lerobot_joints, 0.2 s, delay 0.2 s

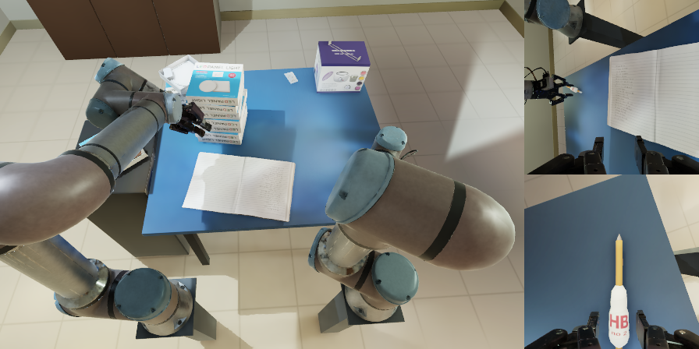R joints 59 -97 146 -139 -90 -100, 331 -351 32, 0 0 -100, -94 35 0, 41. L joints 82 -84 109 -112 -138 4, 476 174 245, -13 -73 -67, 11 66 -74, 35. Camera -161 21 974, 53 -2 -85, -6 -100 -1
{"right_j1.pos": 58.7, "right_j2.pos": -97.1, "right_j3.pos": 145.8, "right_j4.pos": -138.9, "right_j5.pos": -90.4, "right_j6.pos": -100.4, "right_grip.pos": 47, "left_j1.pos": 82.3, "left_j2.pos": -84.1, "left_j3.pos": 109.1, "left_j4.pos": -111.6, "left_j5.pos": -137.8, "left_j6.pos": 4.5, "left_grip.pos": 40}

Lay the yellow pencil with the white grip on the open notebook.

{"right_j1.pos": 58.9, "right_j2.pos": -95.6, "right_j3.pos": 146.3, "right_j4.pos": -140.8, "right_j5.pos": -90.5, "right_j6.pos": -100.1, "right_grip.pos": 47, "left_j1.pos": 82.3, "left_j2.pos": -84.1, "left_j3.pos": 109.1, "left_j4.pos": -111.6, "left_j5.pos": -137.8, "left_j6.pos": 4.5, "left_grip.pos": 40}
